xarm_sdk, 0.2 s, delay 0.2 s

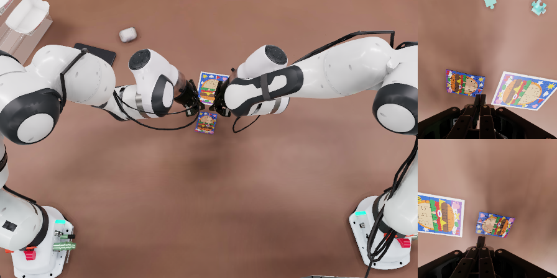R 374 -18 70, -2 44 -90, -100 -5 0, 0. L 387 24 59, 1 -44 -90, 100 2 1, 0. Camera -187 17 1302, 34 -1 -94, -3 -100 0
right.set_servo_cartesian([374.0, -17.6, 70.0, 179.8, 26.0, -87.4])
right.set_gripper_position(1)
left.set_servo_cartesian([387.2, 23.6, 59.0, 179.6, 25.9, 90.7])
left.set_gripper_position(0)

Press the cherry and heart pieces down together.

right.set_servo_cartesian([373.6, -24.1, 82.6, 179.4, 24.9, -88.4])
right.set_gripper_position(3)
left.set_servo_cartesian([386.2, 30.5, 75.8, 180.0, 25.1, 91.9])
left.set_gripper_position(2)
